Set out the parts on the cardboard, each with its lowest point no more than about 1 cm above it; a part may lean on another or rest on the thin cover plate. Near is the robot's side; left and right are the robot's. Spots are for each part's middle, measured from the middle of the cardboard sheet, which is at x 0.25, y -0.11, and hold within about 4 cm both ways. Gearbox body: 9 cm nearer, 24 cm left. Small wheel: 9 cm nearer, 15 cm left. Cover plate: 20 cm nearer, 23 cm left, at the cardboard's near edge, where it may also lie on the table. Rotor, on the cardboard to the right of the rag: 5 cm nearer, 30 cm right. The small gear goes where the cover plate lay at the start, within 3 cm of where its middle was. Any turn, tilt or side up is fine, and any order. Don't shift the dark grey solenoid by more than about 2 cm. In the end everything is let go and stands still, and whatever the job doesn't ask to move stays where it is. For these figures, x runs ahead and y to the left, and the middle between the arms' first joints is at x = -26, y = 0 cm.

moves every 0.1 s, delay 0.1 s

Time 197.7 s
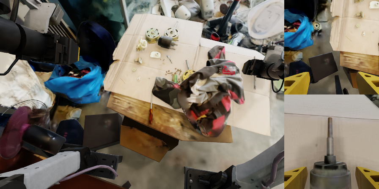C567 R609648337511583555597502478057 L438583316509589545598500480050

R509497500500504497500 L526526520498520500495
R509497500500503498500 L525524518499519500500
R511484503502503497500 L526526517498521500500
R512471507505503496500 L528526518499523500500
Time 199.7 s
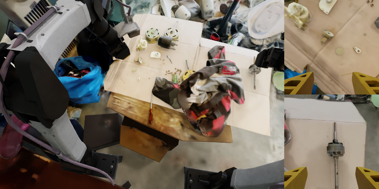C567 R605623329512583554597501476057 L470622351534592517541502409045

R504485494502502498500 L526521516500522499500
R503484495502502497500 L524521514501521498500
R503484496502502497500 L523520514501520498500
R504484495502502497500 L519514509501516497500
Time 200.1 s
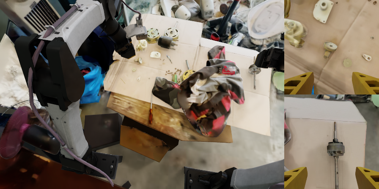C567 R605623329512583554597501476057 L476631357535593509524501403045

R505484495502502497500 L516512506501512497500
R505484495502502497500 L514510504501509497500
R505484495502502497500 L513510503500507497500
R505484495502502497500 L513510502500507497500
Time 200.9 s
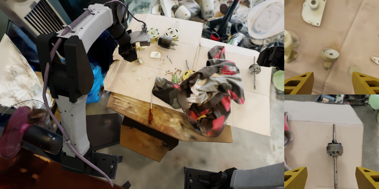C567 R605619328514582555597500476057 L478639358535594504513499401045

R502498498 L512508502500504497500
R502498498 L511506502500504497500
R502498498 L511502502500503497500
R501498498 L511500503501503497500
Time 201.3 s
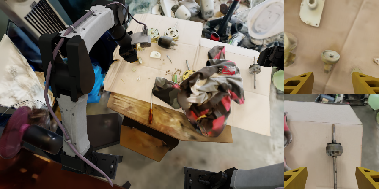C567 R605619328514582555597499476057 L478641357535594502512498401045

R501498498 L511499503501503497500
R501498498 L511499503501503496500
R501498499 L511499503501503496500
R501498499 L510499503501503497500
R501498499 L510499503501502497500
R500497499 L510499503501502497500
R501497499 L510499503501502497500
R500498499 L510499503501502497500
R500498499 L510499503501502497500
R500498499 L509499502501502497500
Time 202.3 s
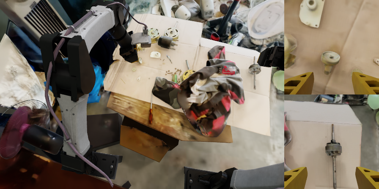C567 R606619328515582555597499475057 L479641358536593502511499401045

L507499501500502497500
L503499501
L502500501
hold
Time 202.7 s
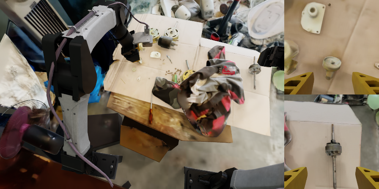C567 R606619328515582555597499475057 L481641358538593502509499400045

hold
hold
hold
hold
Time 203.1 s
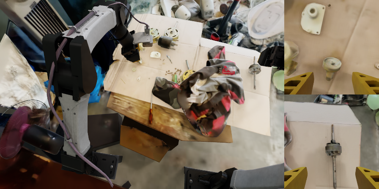C567 R606619328515582555597499475057 L481641358538592502509499400045

hold
hold
L501510500500498500509
L503518500500497500509
L503524496499496501505
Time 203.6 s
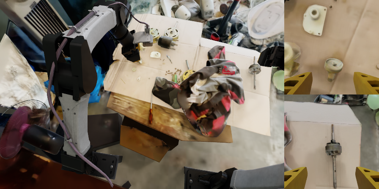C567 R606619328515582555597499475057 L481641360539592504509501400051

L502526490496496502500
L501523490495497502500
L500520493496498502500
L498520494497498502500
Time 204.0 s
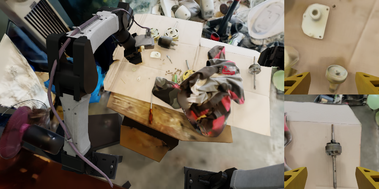C567 R606619328515582555597499475057 L483646360539592505510502401053

L498520494497498502500
L498520493496498502500
L498520493496498502500
L498519493496498502500
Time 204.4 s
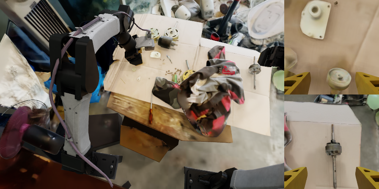C567 R606619328515582555597499475057 L483649361539592506510502401053

L498516493497498502500
L498513492497498502500
L498511492497498502500
L498510492497498502500
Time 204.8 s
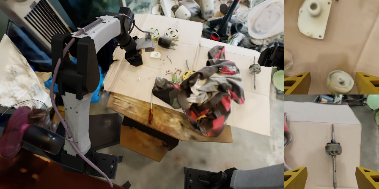C567 R606619328515582555597499475057 L483651361539592505510501401053

L498510492497498502500
L498510492497498502500
L498509492497498502500
L498509493497498502500
L498509493497498502500
L498509493497498502500
L498509493497498502500
L498509493497498502500
L498508494498499502500
L498505496
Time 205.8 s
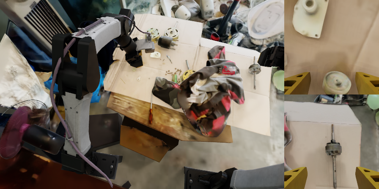C567 R606619328515582555597499475057 L483653359539592504512499401053

L498502498
L498501500
hold
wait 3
L499500500500500501465
